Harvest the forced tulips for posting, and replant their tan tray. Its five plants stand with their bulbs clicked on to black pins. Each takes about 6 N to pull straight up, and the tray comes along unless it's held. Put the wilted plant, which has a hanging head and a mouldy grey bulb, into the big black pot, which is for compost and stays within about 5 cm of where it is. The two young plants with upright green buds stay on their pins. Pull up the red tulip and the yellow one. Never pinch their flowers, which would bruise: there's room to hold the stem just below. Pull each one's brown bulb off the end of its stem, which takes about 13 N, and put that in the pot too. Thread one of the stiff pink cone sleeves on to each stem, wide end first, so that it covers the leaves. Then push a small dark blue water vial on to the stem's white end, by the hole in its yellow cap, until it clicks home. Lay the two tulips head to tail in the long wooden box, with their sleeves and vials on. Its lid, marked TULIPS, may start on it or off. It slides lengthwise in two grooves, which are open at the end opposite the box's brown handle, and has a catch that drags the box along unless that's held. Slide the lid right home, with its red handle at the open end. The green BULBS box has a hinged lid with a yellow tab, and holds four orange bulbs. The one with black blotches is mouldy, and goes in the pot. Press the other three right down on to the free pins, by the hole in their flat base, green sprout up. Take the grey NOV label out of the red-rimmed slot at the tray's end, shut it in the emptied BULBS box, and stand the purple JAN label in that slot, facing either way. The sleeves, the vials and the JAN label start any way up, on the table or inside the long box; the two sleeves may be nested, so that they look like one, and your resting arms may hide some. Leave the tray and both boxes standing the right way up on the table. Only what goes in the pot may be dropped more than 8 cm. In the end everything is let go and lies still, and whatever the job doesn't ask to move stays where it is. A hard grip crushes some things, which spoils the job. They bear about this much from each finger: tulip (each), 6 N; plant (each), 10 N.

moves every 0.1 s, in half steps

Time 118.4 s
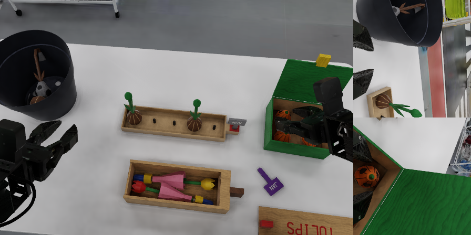C563 R573702355473576560591499542051e606612243 L430681338522553582597500474033e375629212

R498512501
R498514501
R496514501
R498514501
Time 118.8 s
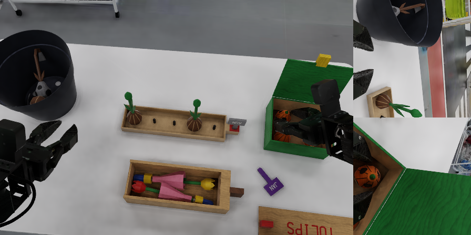C563 R573704355473576560591499542051e605614244 L430681338522553582597500474033e375629212

R498508501
hold
hold
hold
hold
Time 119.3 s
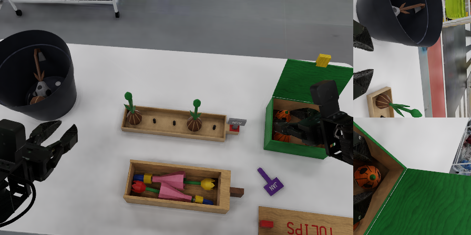C563 R573705355473576559591499542051e605614244 L430681338522553582597500474033e375629212

R500500500501500502460
R500500500501500502460
R502502499500500500460
R502502499500500500460
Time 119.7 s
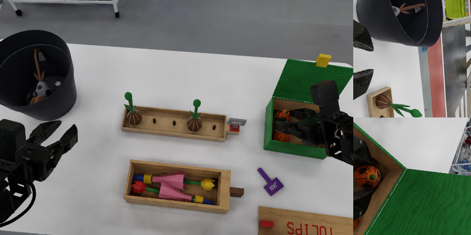C563 R573705355472575560591500542042e605614244 L430681338522553582597500474033e375629212

R502500499500500500460
R502500499500500500460
R508478499 L544478493511512502521
R516454499 L586454485522524503521
